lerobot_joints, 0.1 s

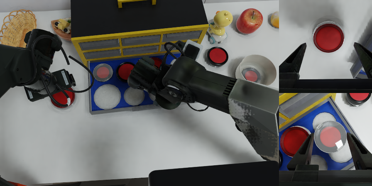R joints 54 126 -105 60 -46 81, 336 -92 85, 61 -35 -71, -51 -86 -1, 61. L joints -15 105 -78 53 7 -34, 310 274 61, 17 6 -98, 33 -94 0, 91. Camera 74 50 656, 34 -2 -94, -7 -100 0
{"right_j1.pos": 53.6, "right_j2.pos": 126.1, "right_j3.pos": -105.2, "right_j4.pos": 60.5, "right_j5.pos": -46.0, "right_j6.pos": 80.9, "right_grip.pos": 66, "left_j1.pos": -14.6, "left_j2.pos": 105.1, "left_j3.pos": -78.2, "left_j4.pos": 52.5, "left_j5.pos": 6.6, "left_j6.pos": -33.8, "left_grip.pos": 99}

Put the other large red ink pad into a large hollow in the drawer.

{"right_j1.pos": 53.3, "right_j2.pos": 126.2, "right_j3.pos": -104.7, "right_j4.pos": 60.2, "right_j5.pos": -46.2, "right_j6.pos": 80.8, "right_grip.pos": 50, "left_j1.pos": -14.6, "left_j2.pos": 105.1, "left_j3.pos": -77.8, "left_j4.pos": 52.3, "left_j5.pos": 7.0, "left_j6.pos": -33.8, "left_grip.pos": 100}
